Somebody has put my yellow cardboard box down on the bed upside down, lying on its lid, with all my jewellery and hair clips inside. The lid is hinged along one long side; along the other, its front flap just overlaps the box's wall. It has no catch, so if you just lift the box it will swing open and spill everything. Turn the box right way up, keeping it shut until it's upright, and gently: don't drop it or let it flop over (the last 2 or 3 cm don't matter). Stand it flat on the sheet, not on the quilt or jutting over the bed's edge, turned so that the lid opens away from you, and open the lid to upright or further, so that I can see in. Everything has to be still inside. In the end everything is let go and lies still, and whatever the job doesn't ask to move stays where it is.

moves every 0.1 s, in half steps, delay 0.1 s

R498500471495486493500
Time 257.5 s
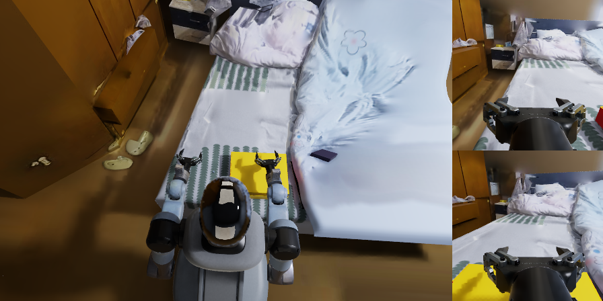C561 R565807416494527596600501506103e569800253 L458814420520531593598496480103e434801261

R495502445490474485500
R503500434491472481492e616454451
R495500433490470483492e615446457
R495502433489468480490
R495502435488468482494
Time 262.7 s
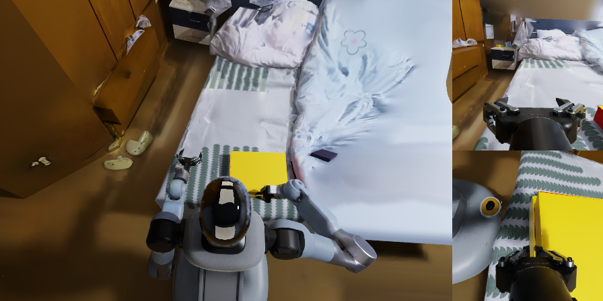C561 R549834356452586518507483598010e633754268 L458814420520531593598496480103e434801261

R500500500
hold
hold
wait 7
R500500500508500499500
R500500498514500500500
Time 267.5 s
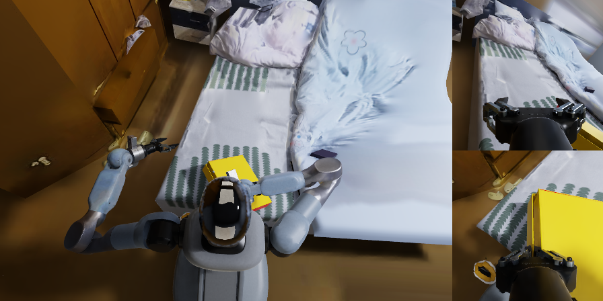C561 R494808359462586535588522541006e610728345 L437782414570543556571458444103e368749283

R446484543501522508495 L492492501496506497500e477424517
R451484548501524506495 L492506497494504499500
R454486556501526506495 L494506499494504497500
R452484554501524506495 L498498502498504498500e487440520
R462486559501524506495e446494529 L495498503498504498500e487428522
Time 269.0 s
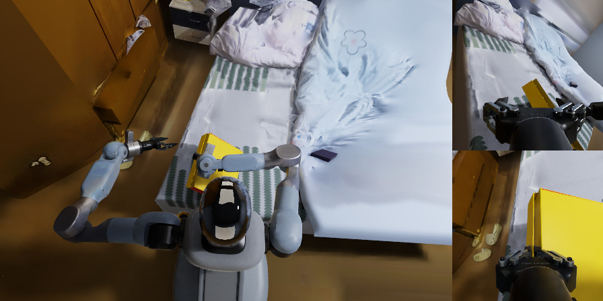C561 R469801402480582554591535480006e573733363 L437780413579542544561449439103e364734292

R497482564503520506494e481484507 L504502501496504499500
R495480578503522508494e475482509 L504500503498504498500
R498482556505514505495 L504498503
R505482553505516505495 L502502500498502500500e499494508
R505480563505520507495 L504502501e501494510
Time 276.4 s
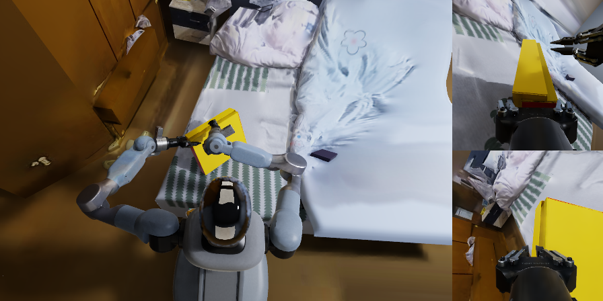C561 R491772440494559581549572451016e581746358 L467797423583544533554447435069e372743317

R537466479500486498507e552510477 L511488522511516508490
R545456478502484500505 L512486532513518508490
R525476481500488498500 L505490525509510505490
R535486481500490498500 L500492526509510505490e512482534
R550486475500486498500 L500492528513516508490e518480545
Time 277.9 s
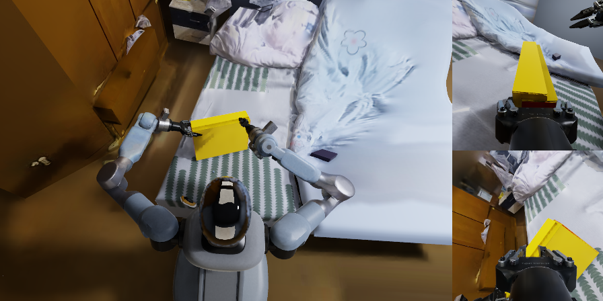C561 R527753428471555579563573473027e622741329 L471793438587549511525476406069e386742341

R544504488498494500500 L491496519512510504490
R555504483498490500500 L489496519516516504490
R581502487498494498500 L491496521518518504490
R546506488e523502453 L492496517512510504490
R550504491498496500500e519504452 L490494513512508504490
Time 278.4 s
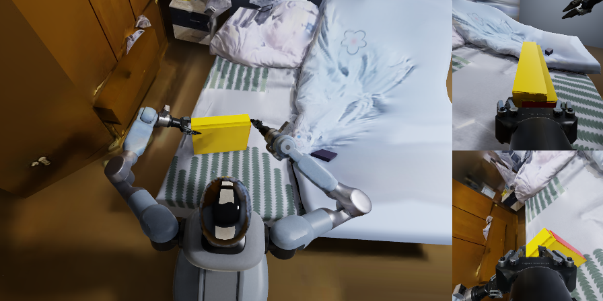C561 R541750425467554577565572478027e632737313 L470792441587549505513487402069e393741348

R558506486498492500500 L486496510518514504490e510476517
R580502491500496498500 L486496512522516505490e513474520
R549508493 L486496510514510504490
R547510492496496499500 L482494496520508503490
R552508489498492502500 L480492481532512504490
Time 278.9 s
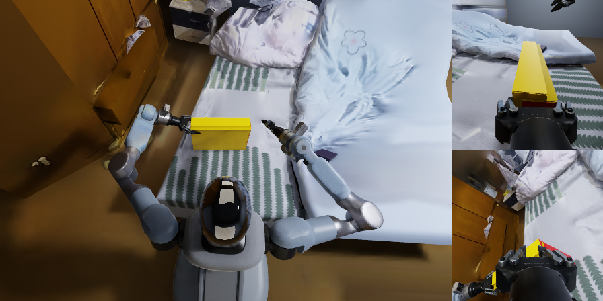C561 R554749422461553575567572484027e638733299 L469792442587550502501503400069e393739348

R569504495498498500500 L486496456538508503490
R560510492496498499500e508490459 L495498437538504501490
R537508495e504498474 L499500445522504501490
R518510498 L506504442522504501490
R502512498 L507510434532502500490
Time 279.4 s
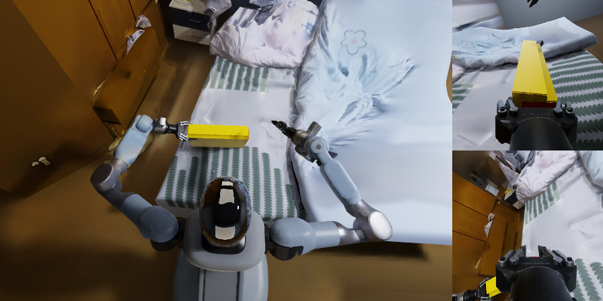C561 R565748421460553575568572485027e640730291 L467792433586549513498529404069e381738335

R502510498 L500510441520502499490
R500510498 L504512440520504499490
R500510498 L505520434530504500490
R500510498 L502518444520502499490
R500508498 L504522442520502499490
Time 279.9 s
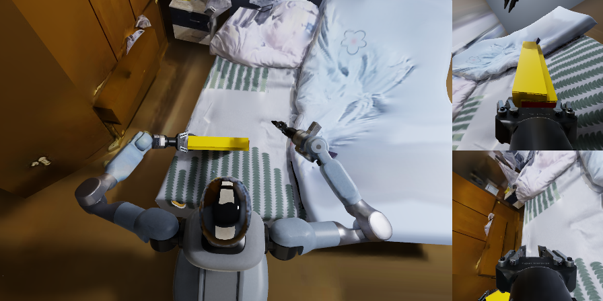C561 R566748421460553575568572485027e640730291 L466795420586545525498552414069e371736319

R500506498 L503530434529502498490
R500504500 L504524442519502496490
L504528444519502496490
L502538438529502498490
L501532446519500496490
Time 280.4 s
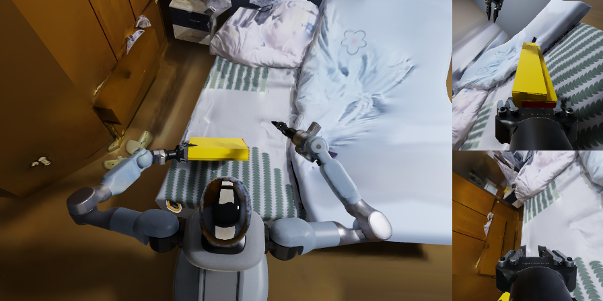C561 R566749421460554574568572484027e640730291 L466801409586538535497571430069e367734309

L503534450519502496490
L502544444527502498490
L501536452517500496490
L500540456517500496490
L499554451527500498490
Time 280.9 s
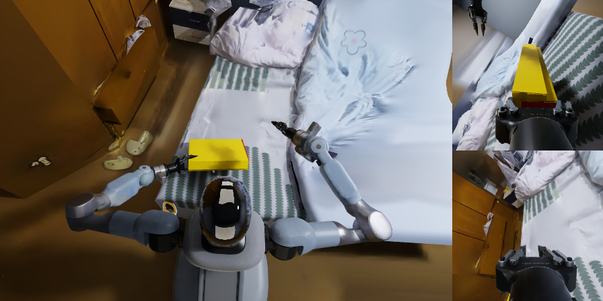C561 R566749421460554574568572484027e640730291 L467811398586528542496587451069e366736304

L499546462517500496490
L499548466516500498490e506534497
Re498512500 L497560463528500500490e512548498
Re498512500 L498548471517498496490
L495546477517500496490
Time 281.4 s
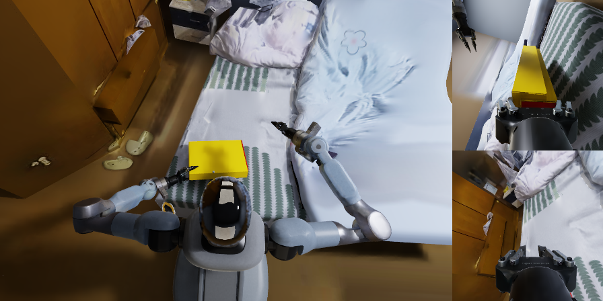C561 R565749421460554574568572484027e640731291 L467822390586516548498596471069e368744303

L495556475526500500490
L502534484514500504518
L506500497499498508518
L509488505496498518533
L518492500494498525522
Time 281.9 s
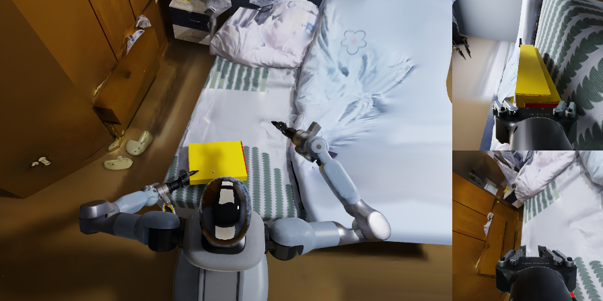C561 R566749421460554574568572484027e640732291 L468829388584519550489598481090e369747303

L511500491494498527513
L507510481494498525500
L492516471493498525500
L483516459493498523500
L469508449496500514500
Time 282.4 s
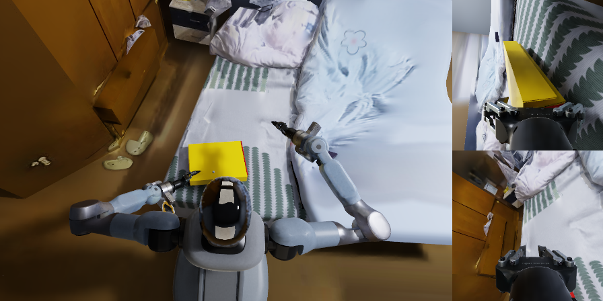C561 R566749421460554574568572484027e640732291 L467831387576539552467592478102e366739300

L467506445
L470512455
L475508462
L477504464
L478508467
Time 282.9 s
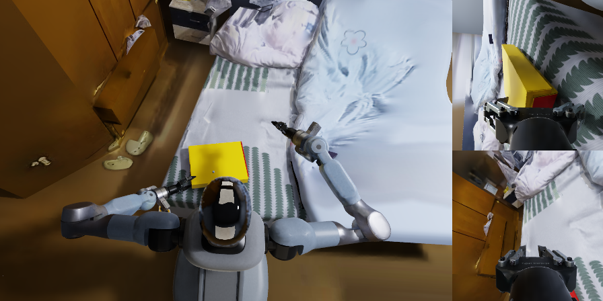C561 R566749421460554574568572484027e640732291 L461831378574542552464591478103e364731296

L482510471
L483510474
Re498512500 L485508476
Re498512500 L485508476
L485508478
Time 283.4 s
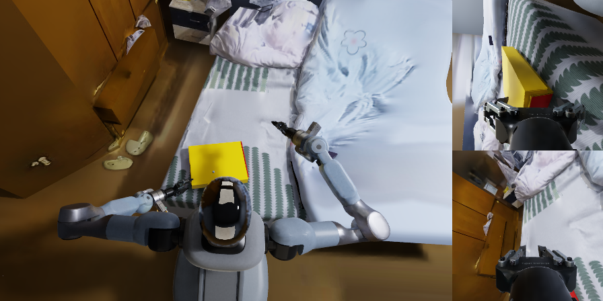C561 R566749421460554574568572484027e640733291 L457831374574542552464591478103e363728295

L485508478
L489510480
L492510485
L494508487
L493508489
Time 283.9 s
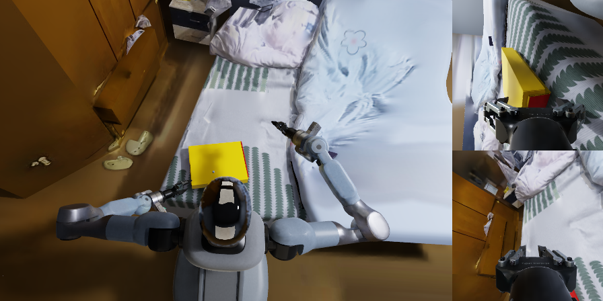C561 R566749421460554574568572484027e639733291 L456831373574542552464591478103e363727294

L493508489
L497504495
hold
hold
hold
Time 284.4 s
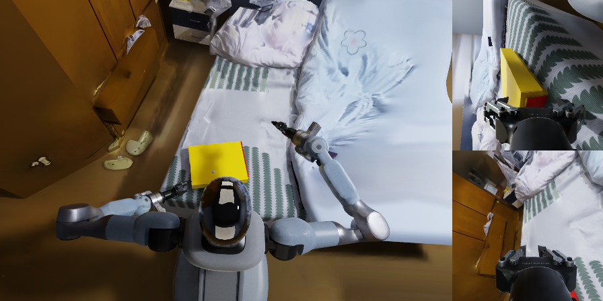C561 R566749421460554574568572484027e639733291 L455832372574543551464590477103e363727294

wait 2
L520498503500488502500
L541498508500478502500
L562494502498484498500
L559496508498492498500
L544498518
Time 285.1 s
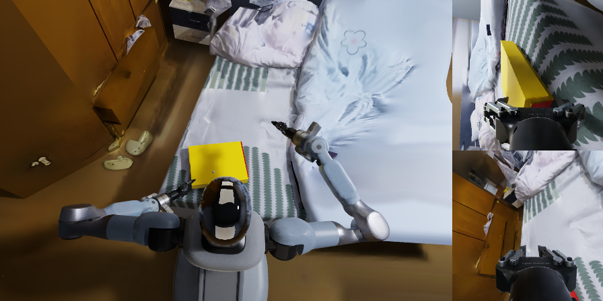C561 R566749421460554574568572484027e639733291 L462832374567544560466590472103e364730295

L535496523
L516480518499496496500
L503466508493494491500
L499454504489494490500
L501448506489492488500
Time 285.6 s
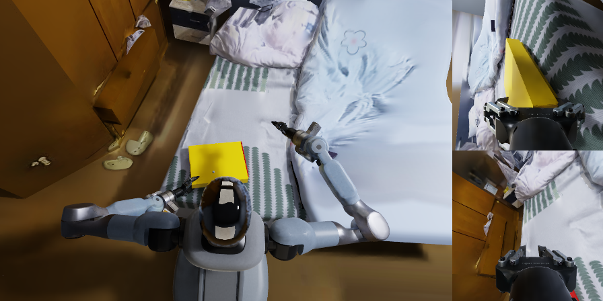C561 R566749421460554574568572484027e639733291 L466829377566544560471590467103e364731296

L500434512488490484500
L500424514484490482500
L497414520482490481500
L496408526480488481500
L502440518491494489500
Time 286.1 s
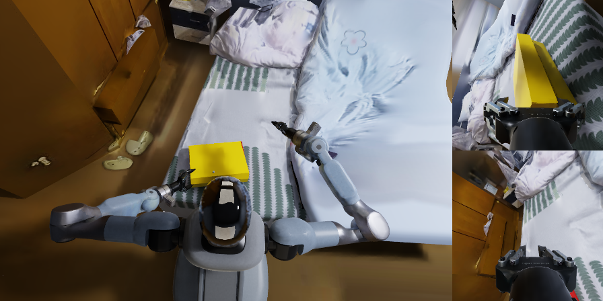C561 R566749421460554574568572484027e639733291 L464813380566545560488585449103e362720292

L507474507
L506496499
L504498499
L504498499
L504498499
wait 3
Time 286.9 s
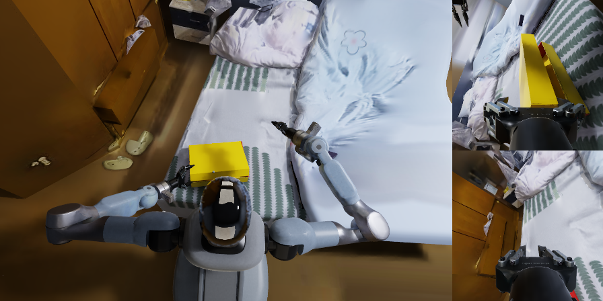C561 R566749421460554574568572484027e639733291 L464808382567544560492585448103e362716290

hold
L496468514493494491500
L490436527484490484500
L484412544485488480500
L483404554487486476500
L479406564487486474500
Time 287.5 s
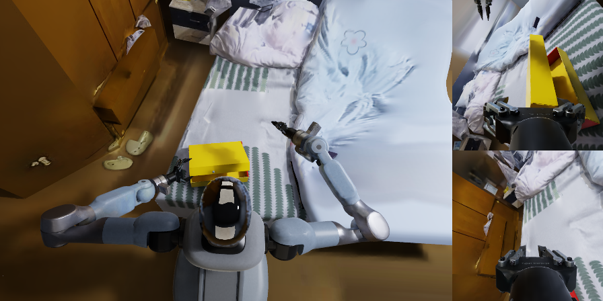C561 R566749421460554574568572484027e639733291 L462795387568541560507578438103e363712287

L478408572485488474500
L473418581485488474500
L470424587485486474500
L473446581485488476500
L476460575487490480500
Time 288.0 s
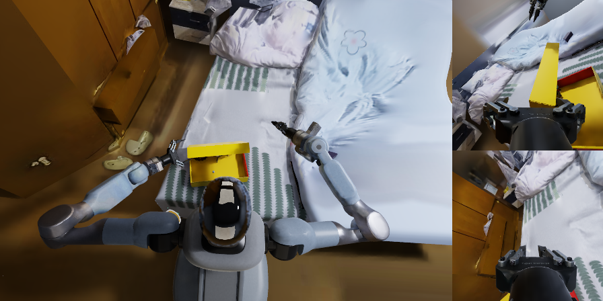C561 R566749421460554574568572484027e639733291 L458774406572532562535560428103e363714287

L477474562488490484500
L477478563488490482500
L476484569485490478500
L478488560488492484500
L478492560486492484500
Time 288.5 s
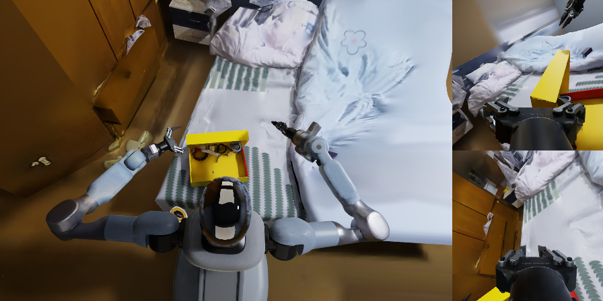C561 R566749421460554574568572484027e639733291 L455770420573528563549543424103e363722294

L478492570481490477500
L481494552488492484500
L479498552488492484500
L479504564479490475500
L478508574477490473500e518558543
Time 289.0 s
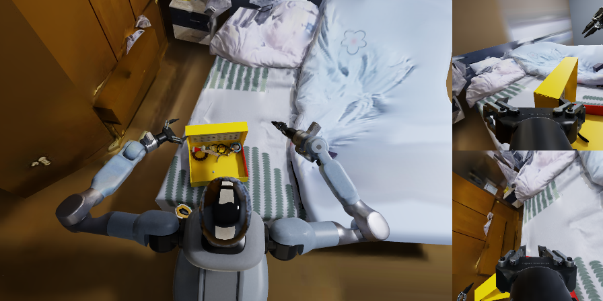C561 R566749421460554574568572484027e639733291 L453769434574523563560519423103e365731303

L476512571477490475500e523560541
L475520567477488473500
L477526565476490472500
L479532562476492472500
L479526564477490473500
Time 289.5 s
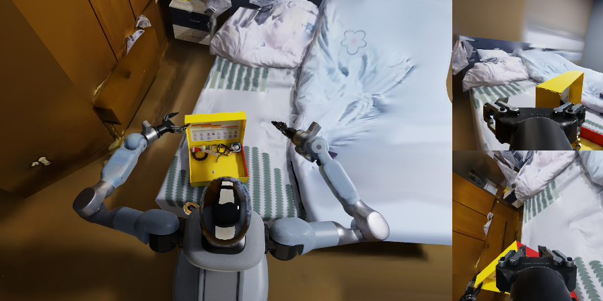C561 R566749421460554574568572484027e639733291 L451773448575518564566490426103e371743313

L480528558477492475500
L486526546481494479500
L485522538484494484500
L488520531487496488500
L489516525489496490500
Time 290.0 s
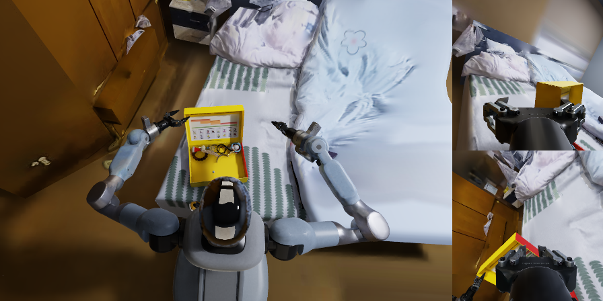C561 R566749421460554574568572484027e639733291 L449778459575514565565464433103e377751322

L489514519491496493500
L490512515493498493500
L492510515493498493500
L490510515493498495500
L492510513495498495500
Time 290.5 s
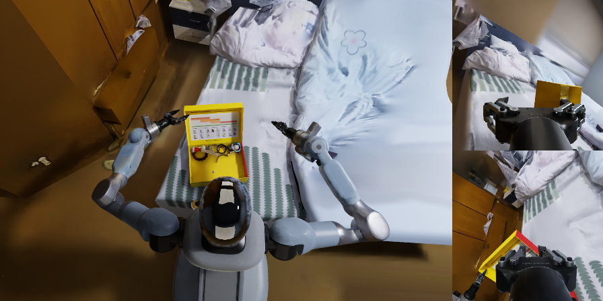C561 R566749421460554574568572484027e639733291 L449781463575514565563455436103e380754326

L492508513495498495500
L493506507
L494502503
L494502501
L494502501
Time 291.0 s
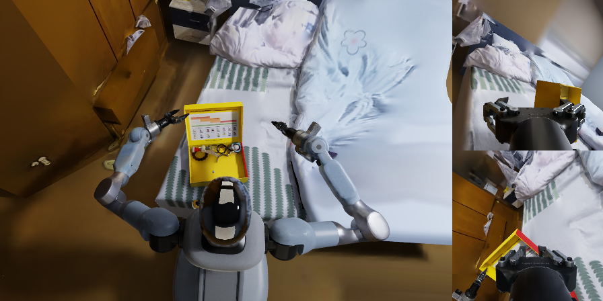C561 R566749421460554574568572484027e639733291 L448782465575513565562452438103e382754327

L496502499
hold
hold
L491492477
L484484455
L474466440
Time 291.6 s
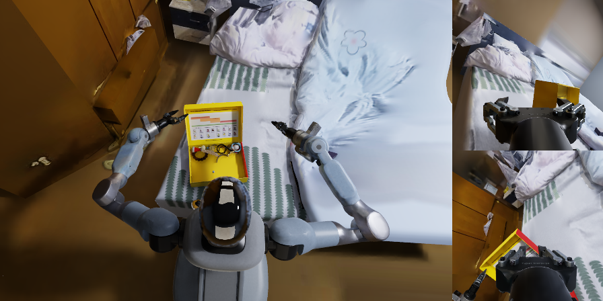C561 R566749421460554574568572484027e639733291 L445781461574514566563452439103e378752323

L471452433
L468440441
L475440448
L479432459
L481428465
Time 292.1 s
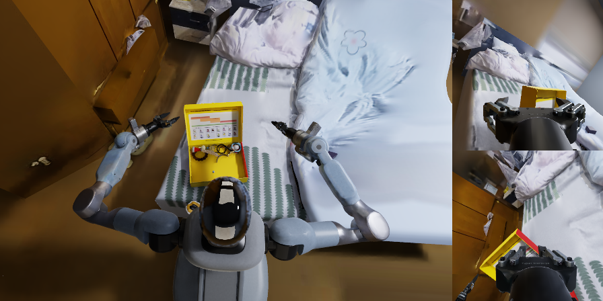C561 R566749421460554574568572484027e639733291 L438768449574514565563452439103e370743311

L491454481
L501484494
L506500497
L504500499
L504500499e502510498
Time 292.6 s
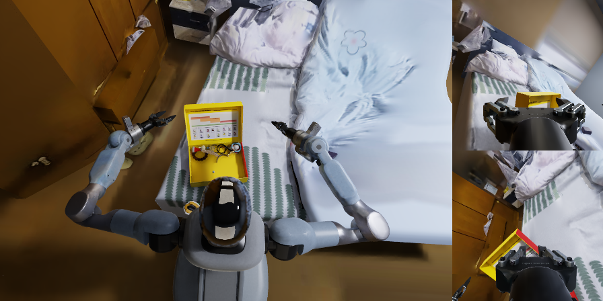C561 R566749421460554574568572484027e639733291 L435760446574514565563452438103e367738307

hold
hold
hold
hold
hold
